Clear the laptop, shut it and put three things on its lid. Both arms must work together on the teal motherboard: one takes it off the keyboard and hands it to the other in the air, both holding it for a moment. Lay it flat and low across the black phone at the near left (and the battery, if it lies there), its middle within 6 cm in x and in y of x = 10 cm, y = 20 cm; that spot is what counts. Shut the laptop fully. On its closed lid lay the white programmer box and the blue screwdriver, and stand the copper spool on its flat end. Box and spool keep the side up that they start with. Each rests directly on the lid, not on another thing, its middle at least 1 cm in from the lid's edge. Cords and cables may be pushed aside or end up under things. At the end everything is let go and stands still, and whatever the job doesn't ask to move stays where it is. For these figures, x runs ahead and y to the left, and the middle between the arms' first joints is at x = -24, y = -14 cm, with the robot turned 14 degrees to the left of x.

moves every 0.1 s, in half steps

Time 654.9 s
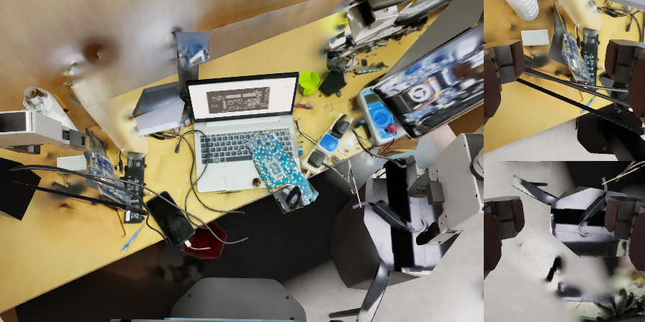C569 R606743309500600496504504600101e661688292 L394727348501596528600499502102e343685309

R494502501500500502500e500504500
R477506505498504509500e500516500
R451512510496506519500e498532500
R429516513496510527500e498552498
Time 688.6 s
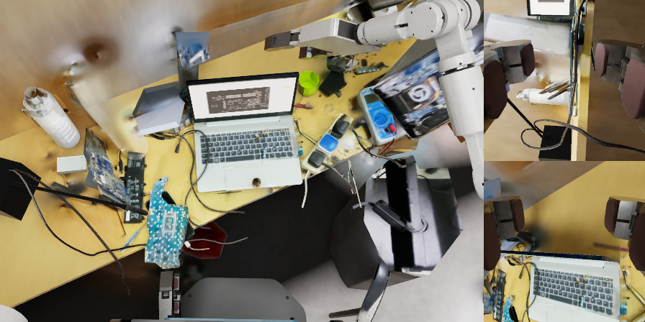C569 R531741427452576543586550509101e622688314 L451802281496494600500600506081e404745161

hold
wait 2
L498498500e493498497
L494498499503506505500e477502499
L489494498506512511500e453506500
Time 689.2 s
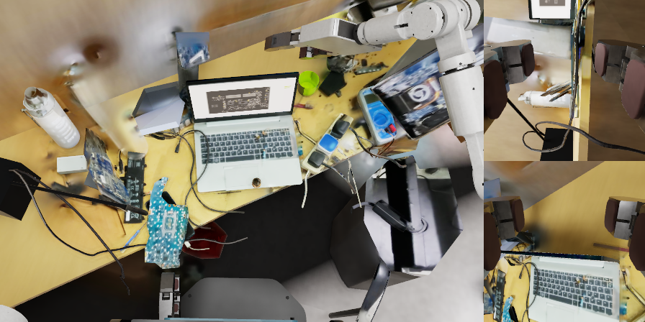C569 R531742427452576543586550509101e622688314 L451802280499493600498600507081e400745161

L481492498509518514500e429508503
L476490495512524520500e409508507
L474488493514528526500e390506513
L473488487516532527500e379500519
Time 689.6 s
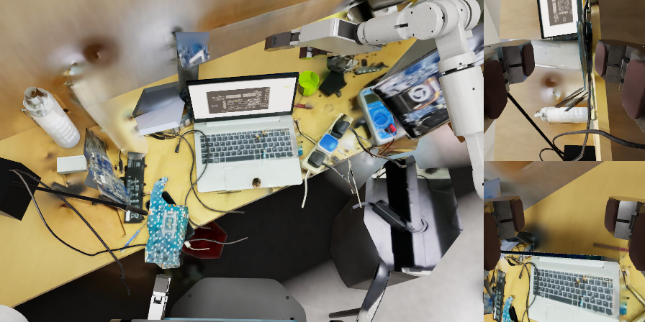C569 R532742427452576543586550509101e622688314 L446799279519486597484597518081e380746163

L472488481516536529500e367492528
L466490476517538533500e358480536
L465488469518542537500e352466545
L461492461516542538500e353450551
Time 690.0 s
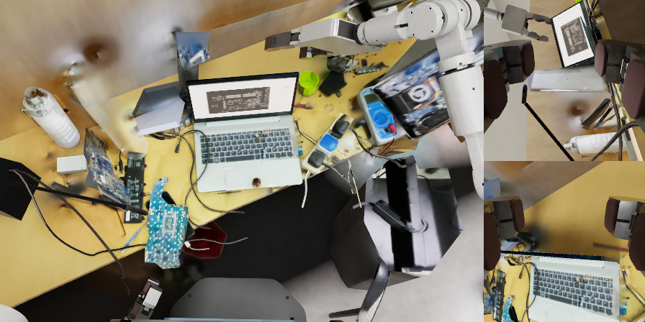C569 R532742427452576543586550509101e622688314 L440797273551483585469588536081e351741171

L458496454516544538500e359438560
L454498448516544538500e369428566
L448500446514544538500e380414570
L443502442512544538500e392402570
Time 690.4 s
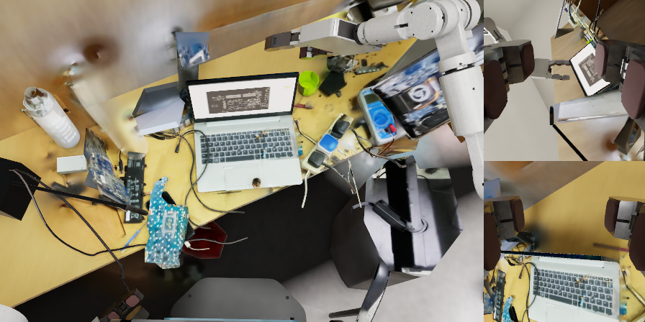C569 R532742427452576543586550508101e622688314 L431797262579493561462573557081e324725185

L439504441512540538500e408398570
L432504441512538536500e423394569
L433502444508536531500e442398563
L433502451506532529500e455400556
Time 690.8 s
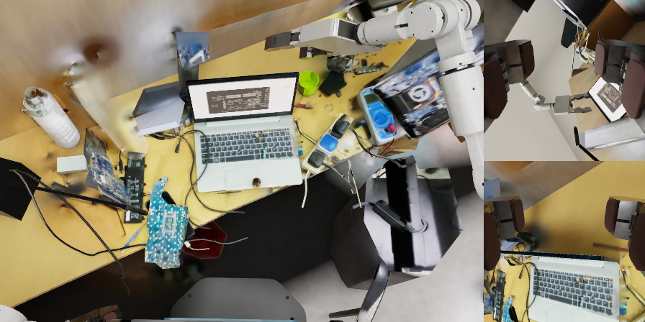C569 R532742427452576543586550508101e622688314 L417797249592511537464558573081e309704198

L436500456506528529500e465402550
L445498462505524523500e478416541
L453498469502520518500e485432534
L465498479503514514500e493452524
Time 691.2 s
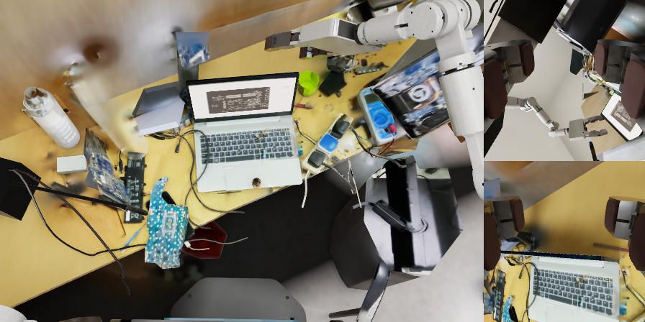C569 R532742427452576543586550508101e622688314 L407797241594525522468551580081e304688207

L479496488502508508500e497470513
L493498495e499490504
hold
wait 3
L506496507504500499500e500502500
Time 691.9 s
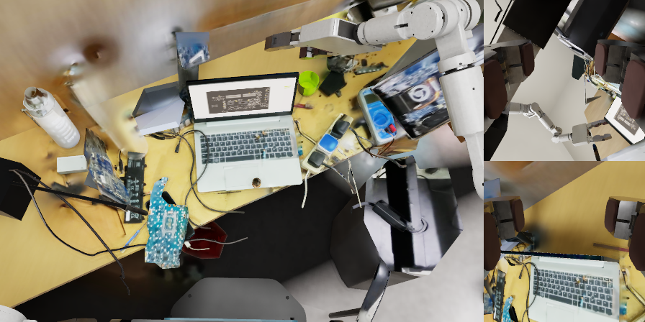C569 R532742427452576543586550508101e622688314 L405797241594528519469549581081e303686208

L521484520515504495500e501516496
L542466536529510490500e503534493
L560448555544514485500e505550493
L573430565558516482500e507566496
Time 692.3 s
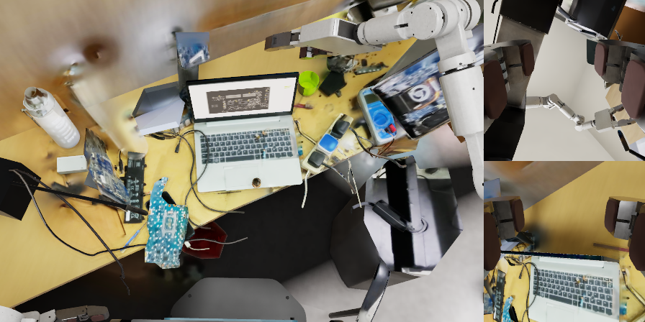C569 R532742427452576543586550508101e622688314 L415789249597515517479528594081e304694207

L582414569569518479500e511580502
L588398568583522477500e515596511
L586388560593524475500e520608527
L580382549603526472500e524612544
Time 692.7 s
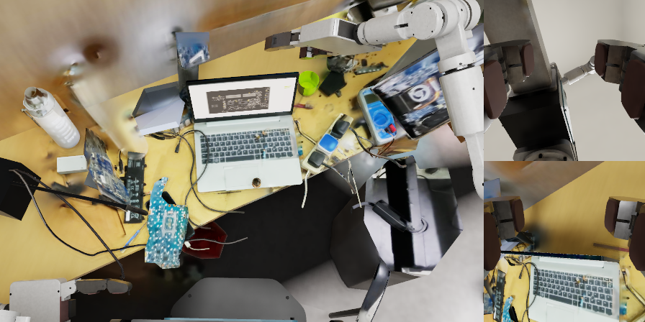C569 R532742427452576543586550508101e622688314 L433767261600491501496467594081e308713211

L575380535610528471500e532616563
L566386523617528472500e538610582
L556400513621526471500e543598599
L546414505626528470500e550588620
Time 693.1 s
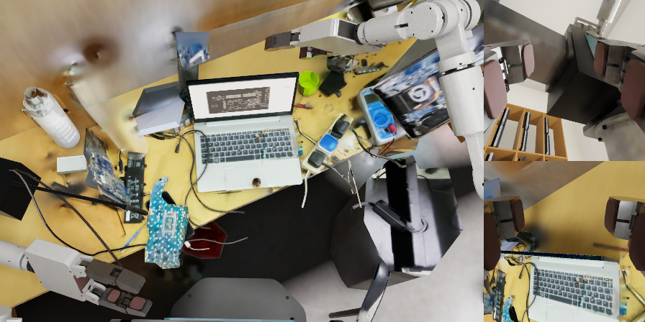C569 R532742427452576543586550508101e622688314 L445745264593484467496406534081e316735229

L538434504624530470500e555570636
L531450512625530472500e560550649
L525462521623530472500e562526652
L521470530621532473500e565504656
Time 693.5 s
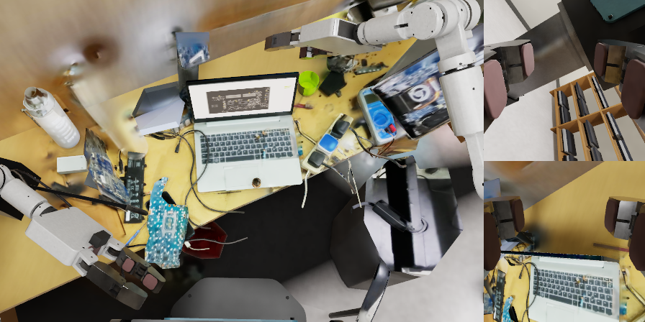C569 R532742427452576543586550508101e622688314 L451736267581510442473419448081e328744259

L519474543616532476500e568484651
L515476554608530480500e566464641
L515472560600530481500e563450628
L515468564595530484500e563438618
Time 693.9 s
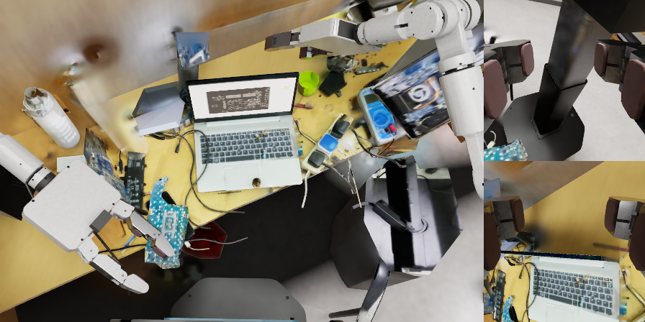C569 R532742427452577543586550508101e622688314 L454731278572545447448484416081e342737287

L515462564585526488500e558432602
L512460557572524491500e550434582
L511460551562520493500e544436566
L511464541548516494500e534450546
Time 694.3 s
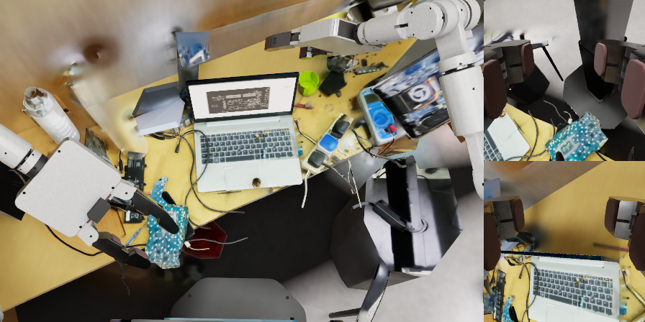C569 R532742427452577543586550508101e622688314 L457723290568564464435529429081e352724304

L508472529534512497500e525462532
L505484515520506498500e514476519
L501494506508502498500e505492505
hold
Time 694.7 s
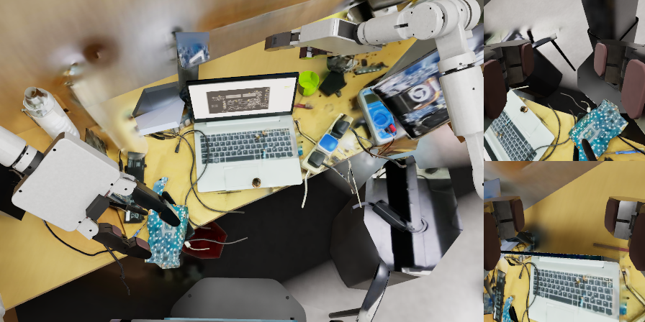C569 R532742427452577543586550508101e622688314 L457721293567567470433538436081e355720308

hold
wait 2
L509502504496498501500e507498505
L532504518489494504500e521500512
L562512532481486506500e539498520
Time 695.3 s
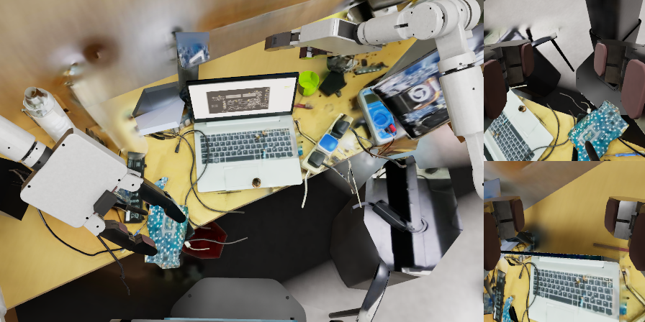C569 R532742427452577543586550508101e622688314 L462722296567567469435534432081e359719310

L590526549474478512500e552500524
L611550563469474517500e567496529
L624576574468468523500e580496530
L623606581474464530500e586492529
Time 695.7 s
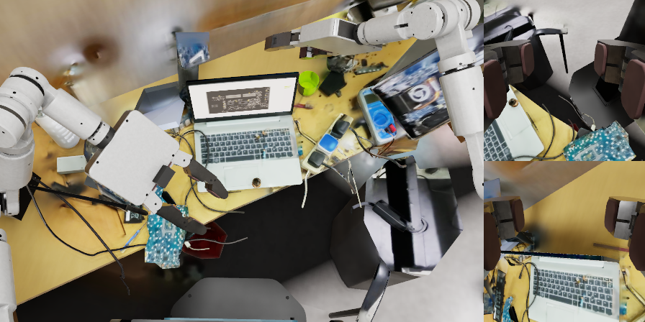C569 R532742427452577543586550508101e622688314 L486735311565570469450508414081e373719315

L614632588481462537500e589488526
L597650594488460539500e590486522
L575656597496460540500e587486515
L551650596504464538500e580486510
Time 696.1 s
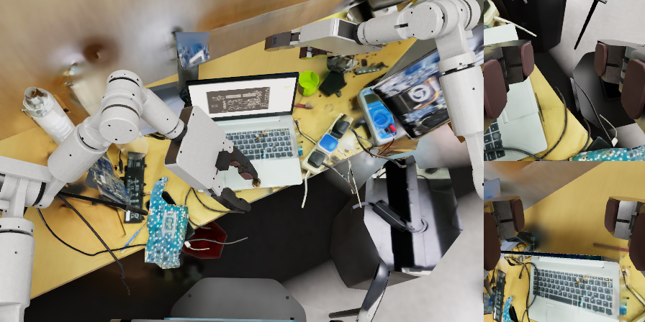C569 R532742427452577543586550508101e622688314 L506766333550585482480491402081e391717319

L529632592511470534500e571486506
L512606585514474530500e560488502
L502574569515482521500e543492501
L500540539508490511500e522496499
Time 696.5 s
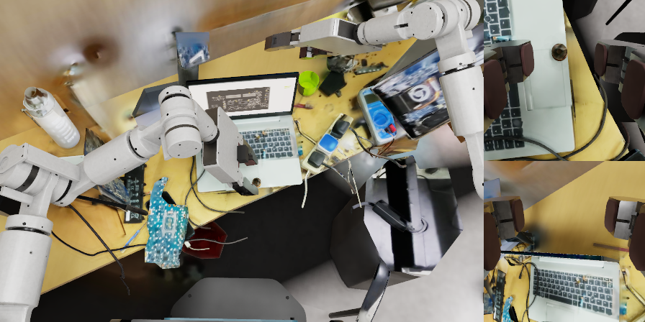C569 R532742427452577543586550508101e622688314 L508786349535594498498498400081e402715320

L501516514503496504500e508498500
hold
hold
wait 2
L502510502500500500476
